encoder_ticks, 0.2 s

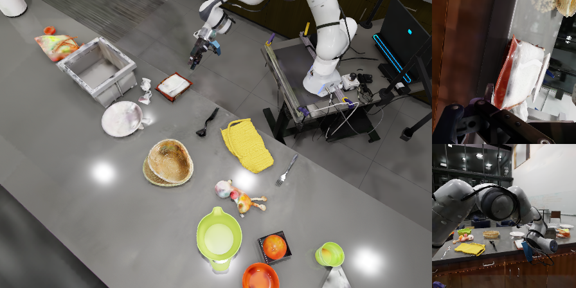R joints -55 43 26 -101 69 128 -53, 681 -220 71, 67 62 -42, 18 41 89, 88. Camera 809 853 1235, -11 -44 -89, -96 26 -2
1418,2534,2343,903,2833,3508,1450,88

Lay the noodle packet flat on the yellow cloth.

1365,2628,2361,938,2901,3444,1411,88
